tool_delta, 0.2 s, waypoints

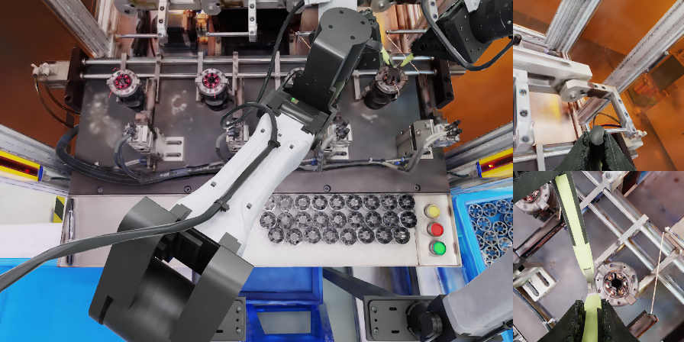R 256 408 301, -41 88 25, 69 12 72, 14. L 169 401 345, 52 22 82, 76 -55 -33, 9. Camera 636, -2 97 23, 100 2 0

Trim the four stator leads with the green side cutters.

R477505509499492500493 L476511502496497504491
